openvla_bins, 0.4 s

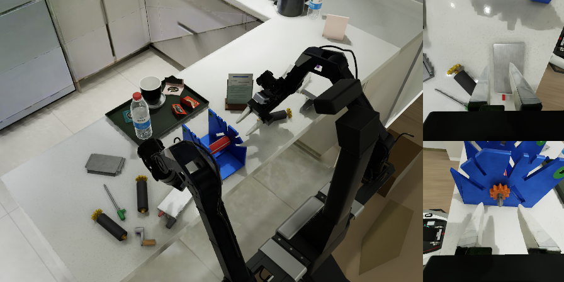R 115 -50 1450, -75 66 -9, -63 -67 39, 52. L -116 124 1277, 11 24 96, 84 49 -22, 28. Camera 1148, 0 -66 -75

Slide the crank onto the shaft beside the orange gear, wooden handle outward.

128 128 128 128 128 128 136 107 155 107 114 111 100 71
